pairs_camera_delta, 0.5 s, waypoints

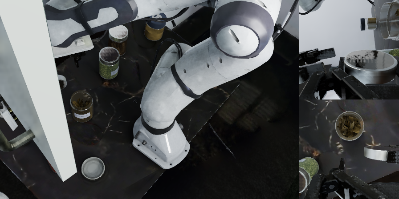R -276 -94 927, -10 62 78, -88 31 -36, 88. L -314 -54 971, 92 -24 30, -17 45 88, 77. Camera 1004, 15 -50 -85

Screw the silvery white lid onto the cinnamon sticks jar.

R: position x=+3 y=+3 z=+0 rotation rx=+6.0 ry=-1.5 rz=+1.6 grip=+1 | L: position x=+1 y=+1 z=-1 rotation rx=-42.9 ry=+10.9 rz=-13.7 grip=-40
